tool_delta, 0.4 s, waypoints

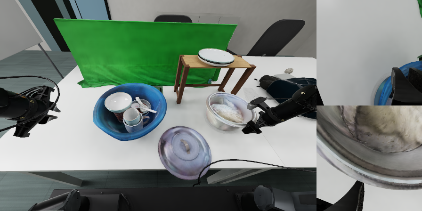R 455 424 273, -10 98 15, 89 2 45, 100. L -349 292 229, -21 83 51, 24 -46 85, 15. Camera 527, 2 73 68, 100 -3 0

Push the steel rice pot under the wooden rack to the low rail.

R577505510498503500501 L500500500500500500499
